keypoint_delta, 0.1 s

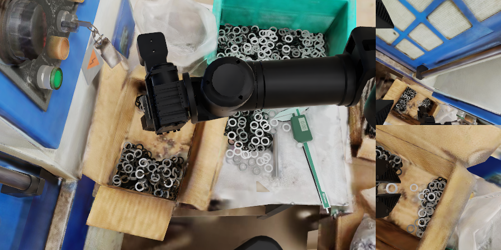R -63 822 272, -17 98 12, 96 14 24, 18. L -241 382 -71, -21 80 56, 93 -2 38, 108. Camera 930, 0 95 31, 100 0 0

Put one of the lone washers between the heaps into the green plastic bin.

R532439519500496515472493513
